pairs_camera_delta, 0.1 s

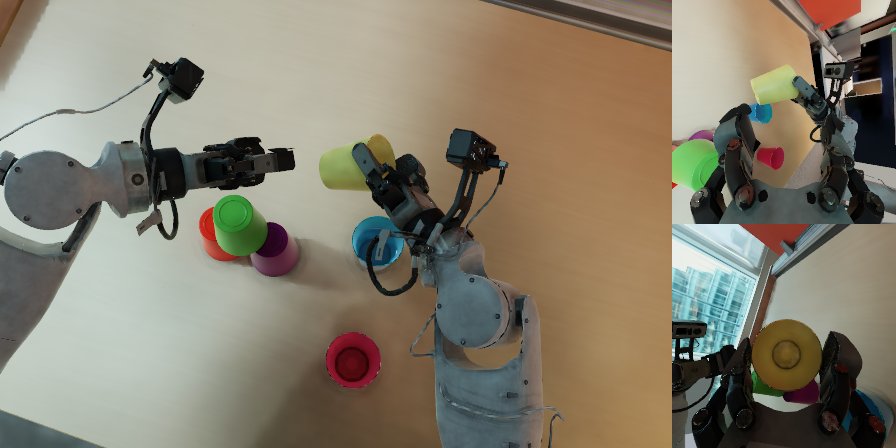R 53 -86 798, -45 -76 47, 59 14 80, 81. L -73 -76 732, 89 -17 42, 44 8 -89, 78. Camera 939, 0 -29 -96

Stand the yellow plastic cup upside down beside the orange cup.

R: position x=+30 y=+10 z=-29 rotation rx=-1.1 ry=-13.7 rz=+10.0 grip=-41 | L: position x=+26 y=-15 z=+3 rotation rx=-9.5 ry=+12.8 rz=-9.2 grip=+1
